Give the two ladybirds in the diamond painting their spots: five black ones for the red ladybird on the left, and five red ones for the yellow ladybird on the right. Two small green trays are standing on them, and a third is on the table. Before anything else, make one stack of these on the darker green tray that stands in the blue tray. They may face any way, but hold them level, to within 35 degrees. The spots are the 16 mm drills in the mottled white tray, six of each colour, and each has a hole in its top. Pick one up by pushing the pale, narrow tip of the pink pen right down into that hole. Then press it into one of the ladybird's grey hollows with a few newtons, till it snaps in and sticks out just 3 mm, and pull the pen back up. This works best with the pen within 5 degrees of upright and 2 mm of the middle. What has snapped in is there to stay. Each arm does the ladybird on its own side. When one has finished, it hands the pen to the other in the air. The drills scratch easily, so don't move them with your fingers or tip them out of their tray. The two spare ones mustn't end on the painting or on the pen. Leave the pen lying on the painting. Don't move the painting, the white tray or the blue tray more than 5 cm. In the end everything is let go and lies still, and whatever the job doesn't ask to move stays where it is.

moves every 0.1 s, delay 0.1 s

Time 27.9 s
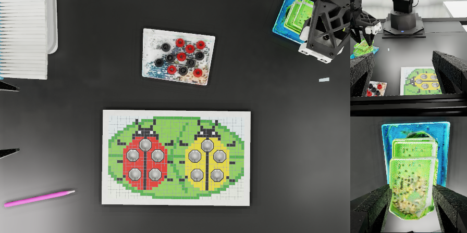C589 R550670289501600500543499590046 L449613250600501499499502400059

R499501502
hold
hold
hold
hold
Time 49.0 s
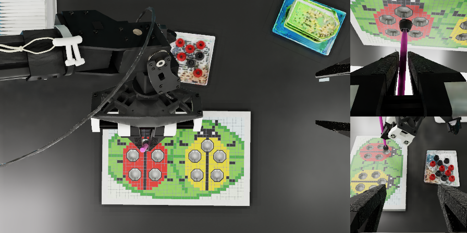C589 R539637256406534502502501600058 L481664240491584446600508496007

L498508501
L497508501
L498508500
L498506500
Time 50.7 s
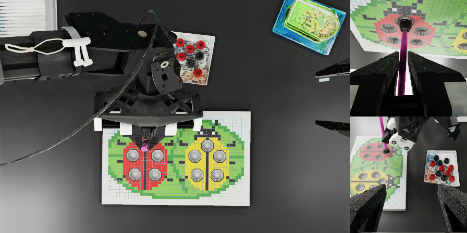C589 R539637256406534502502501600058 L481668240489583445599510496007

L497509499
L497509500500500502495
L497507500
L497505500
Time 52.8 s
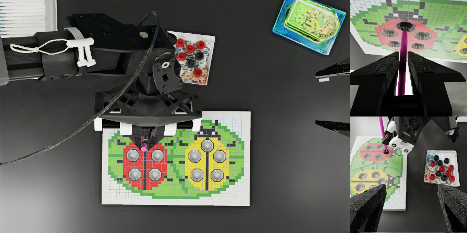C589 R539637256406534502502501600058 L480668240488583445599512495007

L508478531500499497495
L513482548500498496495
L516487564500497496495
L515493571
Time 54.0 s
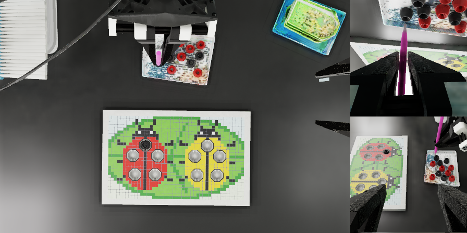C589 R539637256406534502502501600058 L487667273490583445599510497007

L502494503
L502494503
L502494503
L502495502
L501495502
L500497501
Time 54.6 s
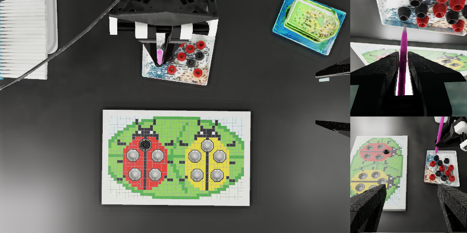C589 R539637256406534502502501600058 L487666274491583445600509497007

L500497501
L500497501
L500497500
L500497500
hold
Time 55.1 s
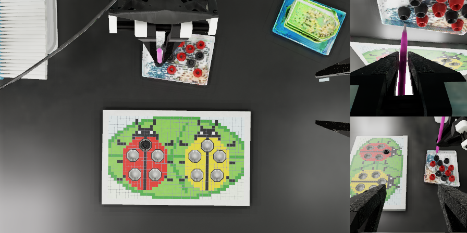C589 R539637256406534502502501600058 L487666274491583445600508497007

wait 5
L499502500
L498503501499500501495
L498505501
L498507500
L498510500499501502495
L498512499
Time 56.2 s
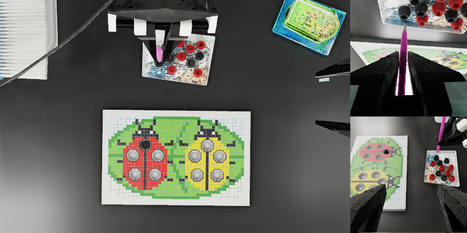C589 R539637256406534502502501600058 L487665275492583445600508497007

L498514499
L498516499
L499517499499500503495
L498516499499500503495
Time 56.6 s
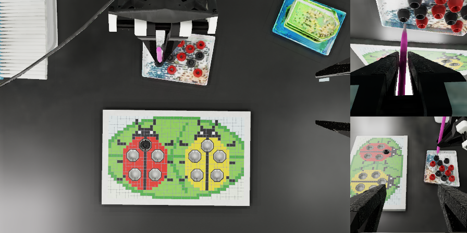C589 R539637256406534502502501600058 L487667275491583445600508496007

L498515499499500503495
L498512499
L498511499
L498510499
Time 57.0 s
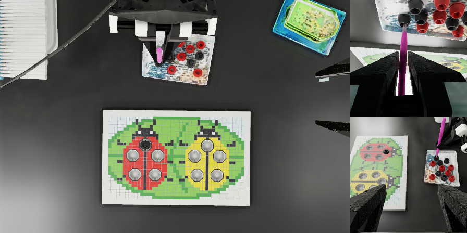C589 R539637256406534502502501600058 L487668275491583444600509496007

L498510499
L498510499
L499507499
L499505499
L500503500
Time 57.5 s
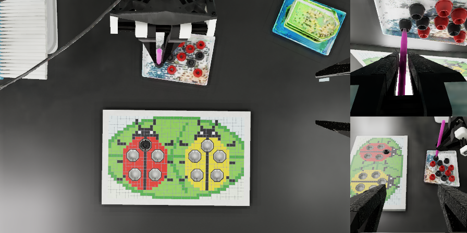C589 R539637256406534502502501600058 L487670274490582444599510496007

L500503499
L499503499
L499503499
L499503499
L499503499
L499503499
L499502500
L499502500
L499503499
L499502499
L499502500
L499503499
L500496500501501499495
L501491501
L501487501501500498495
L501482500
L500477495501500497495
L498472489
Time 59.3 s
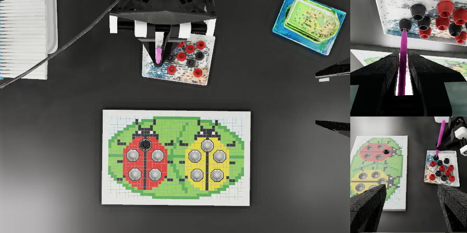C589 R539637256406534502502501600058 L486669275489582444599510496007

L494475474
L490481460
L486486445
L483488437500500498495
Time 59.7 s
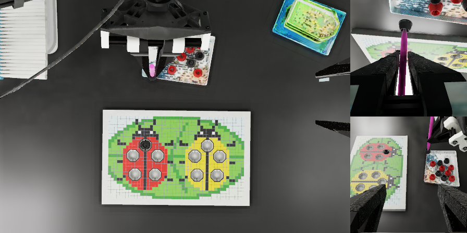C589 R539637256406534502502501600058 L483665264490583445599510496007

L482489435
L482489437499499498495
L484493447
L486495455
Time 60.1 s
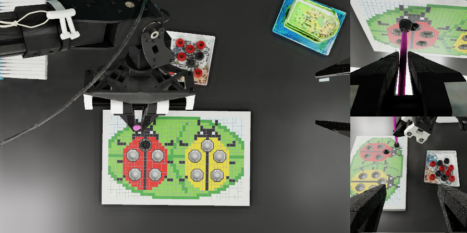C589 R539637256406534502502501600058 L477664243490583445599509496007

L492500472
L496504485
L499502494
L499499498
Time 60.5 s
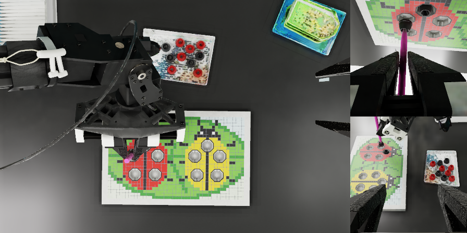C589 R539637256406534502502501600058 L475667236491583445600509497007

L499497498
L499497498
L500496498
L500496498
L500496498
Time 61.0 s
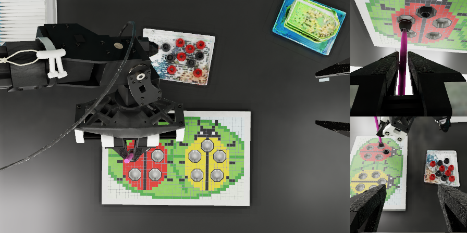C589 R539637256406534502502501600058 L475667236491583444600509498007

L500496499
L500497499
L499498499
hold
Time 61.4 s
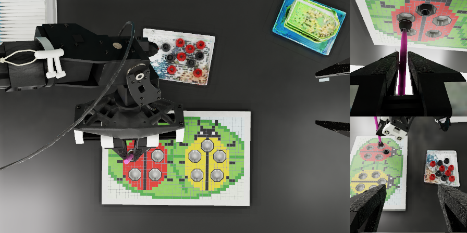C589 R539637256406534502502501600058 L475666235492583444600508498007

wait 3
L500503501
L501505501
L501507501
L500509501
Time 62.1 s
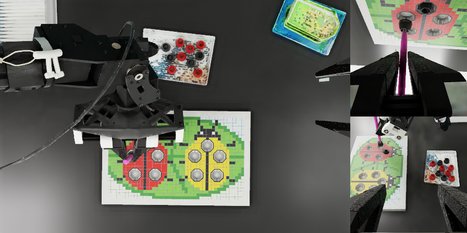C589 R539637256406534502502501600058 L475666235492583444600507497007

L499512501500500502495
L499513501500500503495
L499514501500500503495
L500513501
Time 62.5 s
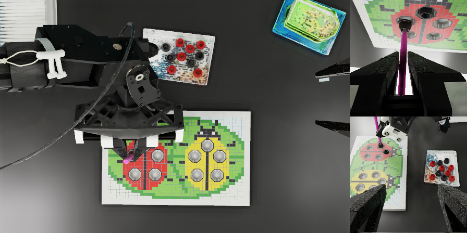C589 R539637256406534502502501600058 L475668235491583444600508497007

L500511501
L500509501
L500507501
L499507500
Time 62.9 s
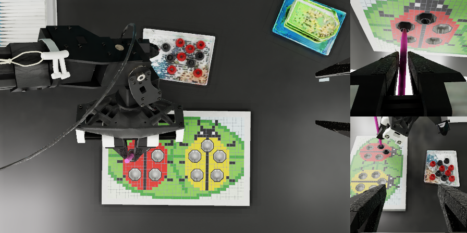C589 R539637256406534502502501600058 L475669235491583444600508497007

L499507500
L499505501
L499504501
L499504501
L500504501
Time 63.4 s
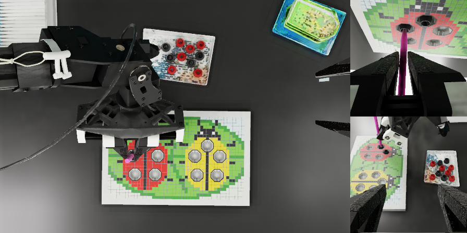C589 R539637256406534502502501600058 L475670235491582444600509497007

L499503500
L500503500
L499504500
L499504500
L499504500
L499504500
L499504500
L499504500
L499504500
L500498501
L501492501501500498495
L502487501
L502482501
L504478506
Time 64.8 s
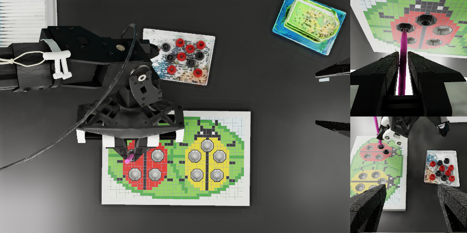C589 R539637256406534502502501600058 L475669235491583444600509497007

L506475511
L514479527
L520484543500498497495
L525490558500498498495
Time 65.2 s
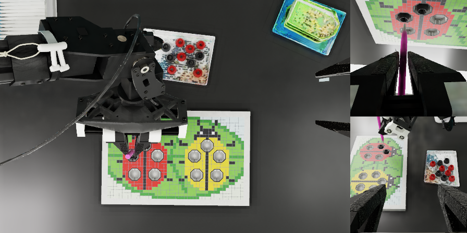C589 R539637256406534502502501600058 L478664241491583444600508495007

L527495566
L528496567499498500495
L527495566
L523496557
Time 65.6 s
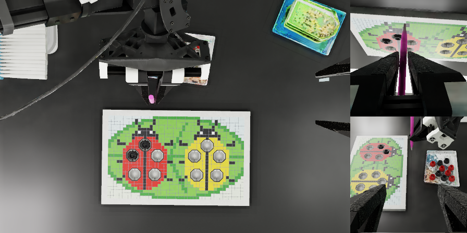C589 R539637256406534502502501600058 L486664263491582443600509497007

L519496549
L513501532
L508504519
L505501509
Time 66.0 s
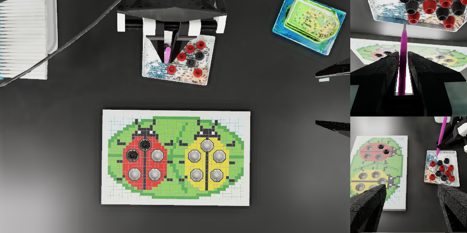C589 R539637256406534502502501600058 L490666275491581443600509497007

L504497506
L503494504
L503493504
L503493504
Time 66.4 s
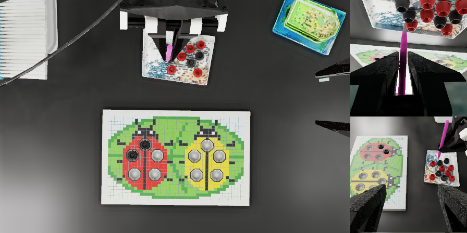C589 R539637256406534502502501600058 L490667275490581443600509497007

L503493504
L502494504
L501495503
L501495502
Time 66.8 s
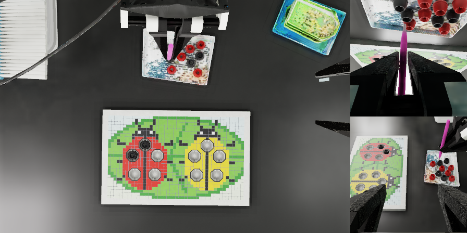C589 R539637256406534502502501600058 L491667276491582443600508497007

L500496501
L501496501
L500496501
L501496500
L501497500
hold
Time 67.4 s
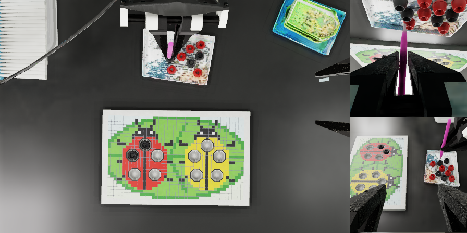C589 R539637256406534502502501600058 L491666276492582443600508497007

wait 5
L500503500
L500506500
L500508500
L499510500500500501495
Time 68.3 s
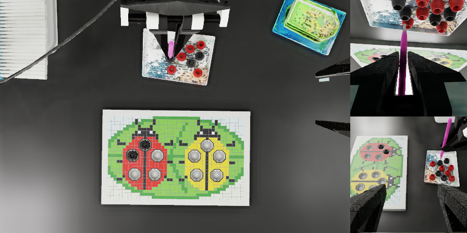C589 R539637256406534502502501600058 L492666277493582443600507497007

L499512499
L498514499499501503495
L497516498498501503495
L497517498498501503495
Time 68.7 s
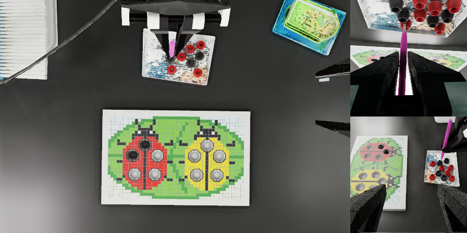C589 R539637256406534502502501600058 L492667277493582444600507497007

L497515498499501503495
L497513498
L498512498
L498512498
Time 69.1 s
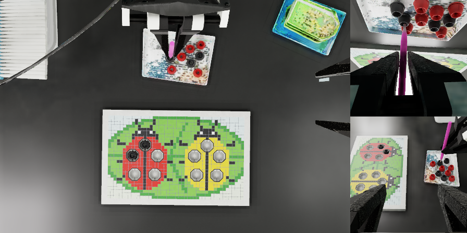C589 R539637256406534502502501600058 L492668277492582443600507497007

L498512498
L498511498
L499508498
L499505499
L499503500
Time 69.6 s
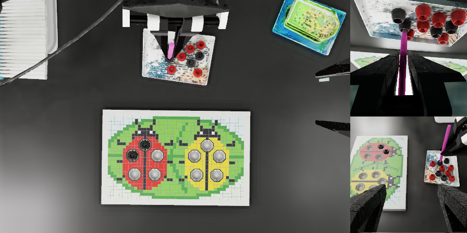C589 R539637256406534502502501600058 L491670277491582443600509497007

L499503500
L499503500
L499503499
L500502499
L500502499
L499502499
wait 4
L500496500500500499495
L501490500501500498495
L501486500
L501482500
L500476495
L499471489
L497473473
L495478459
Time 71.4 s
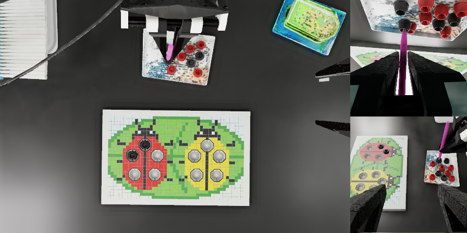C589 R539637256406534502502501600058 L490667274490582443599510496007

L494483444
L492484436500499498495
L491486434
L491487436
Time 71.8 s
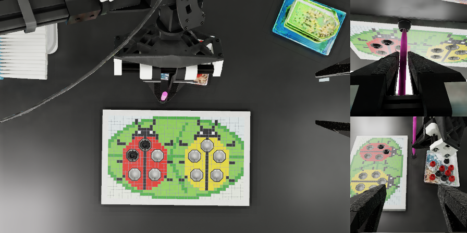C589 R539637256406534502502501600058 L488665253490582444599510496007

L492489446499499498495
L493492455
L496497473
L499502487
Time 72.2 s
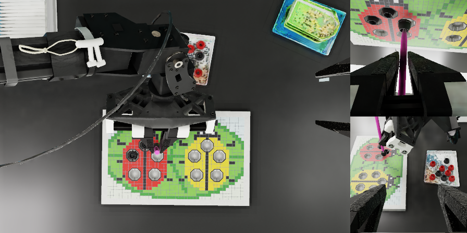C589 R539637256406534502502501600058 L485666236490582444599509496007

L501498496
L501495499
L501493500
L501493500
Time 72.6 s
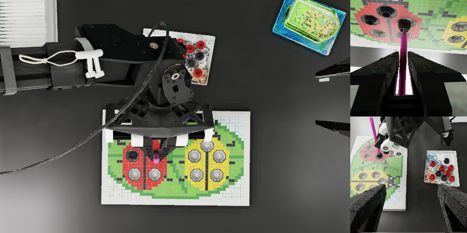C589 R539637256406534502502501600058 L485668236491582444600509497007

L501493500
L501493500
L501493500
L500494500
L501495501
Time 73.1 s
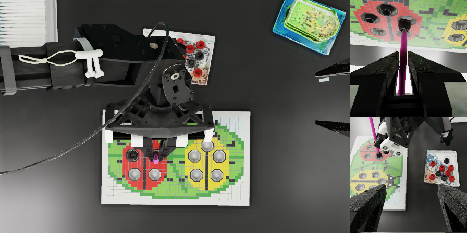C589 R539637256406534502502501600058 L485667235491582443600509497007

L500497501
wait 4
L501500501
L502501501
L502502500
L502504500
L501507500
L502508500
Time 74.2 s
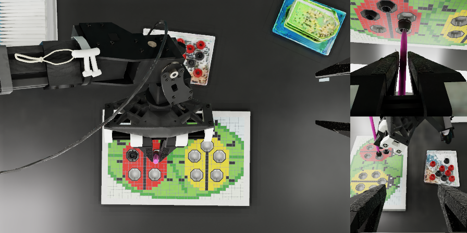C589 R539637256406534502502501600058 L485666235492582443600508497007

L501511500
L500513500
L499516500499501503495
L498516500499501503495
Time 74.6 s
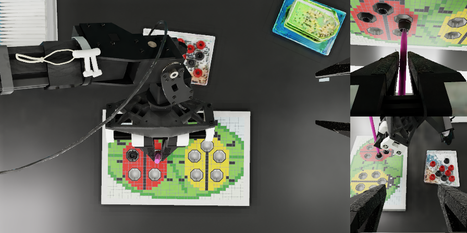C589 R539637256406534502502501600058 L486668235493582443600507497007

L499512500
L500509500
L500508500
L500508500
L500508500
L500508500
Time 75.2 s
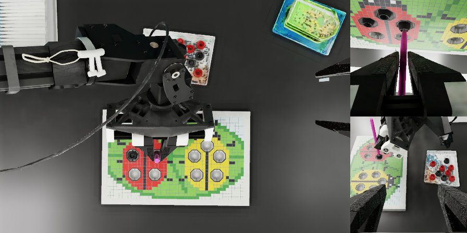C589 R539637256406534502502501600058 L485669235491581442600508497007

L500506501
L500504501
L500503500
L500503500
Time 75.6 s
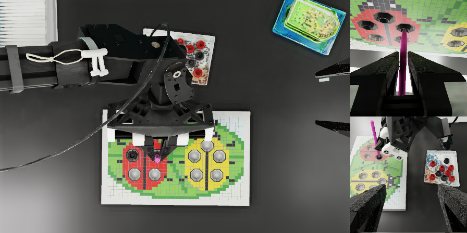C589 R539637256406534502502501600058 L486670235491581442600509497007

L500503500
L500503500
L500503500
L500503500
L500503500
L500503500
L500503500
L500503500
L500503500
L500503500
L501497500501500499495
L502491500501500498495
L502487500501499497495
L501482500501499497495
L503477505
L504475510
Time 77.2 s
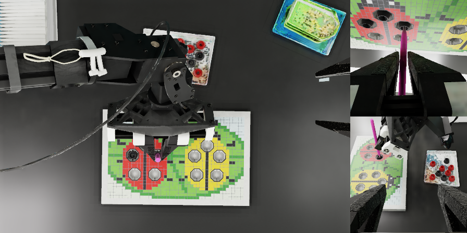C589 R539637256406534502502501600058 L486668236492582443600508497007

L511479525
L516483538
L521490552500499499495
L523495559
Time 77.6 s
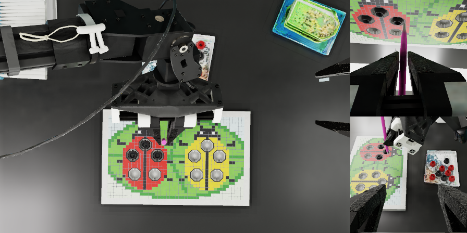C589 R539637256406534502502501600058 L490663247493582443600507497007

L523496561499500501495
L523496560
L519497550
L517498542
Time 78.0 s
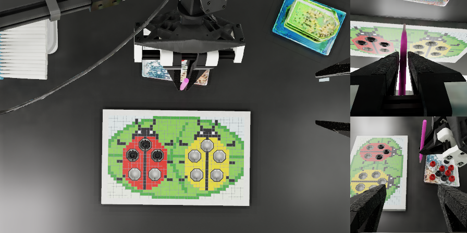C589 R539637256406534502502501600058 L497664268492581442600509498007

L511501525
L506505512
L504501504
L503498500
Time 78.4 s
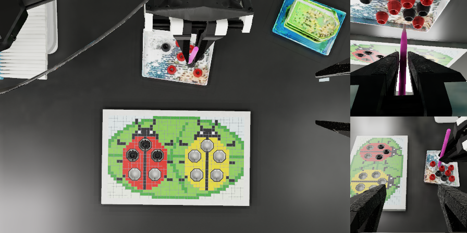C589 R539637256406534502502501600058 L500667274491581442600509497007

L502494500
L502494500
L502494500
L502494500
L501494499
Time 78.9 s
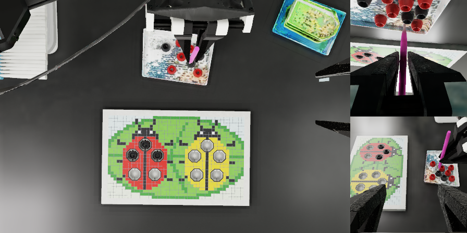C589 R539637256406534502502501600058 L500667274491581442600509497007

L501494499
L501495500
L501495500
L501496499
L501496499
L501496499
L500497500
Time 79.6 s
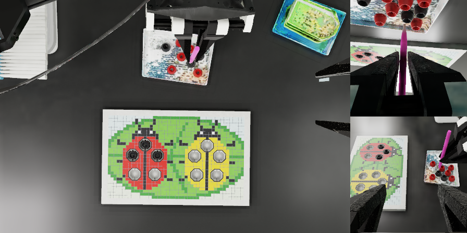C589 R539637256406534502502501600058 L500666274491581442600508497007

L500498500
hold
hold
hold
